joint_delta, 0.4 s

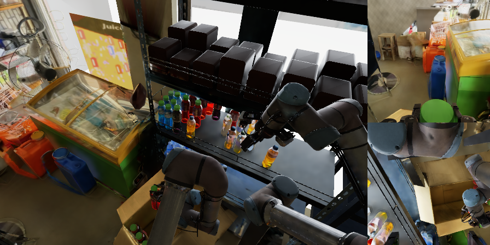R joints 80 -142 106 -69 -90 -3, 171 -201 434, 26 -5 -96, 12 99 -1, 88. L joints 28 -34 128 -193 -25 101, 537 88 -78, 83 37 -43, 40 -92 0, 41. Camera -67 361 1055, 56 -48 -67, -65 -76 0

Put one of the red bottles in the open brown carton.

L545624433650488261461
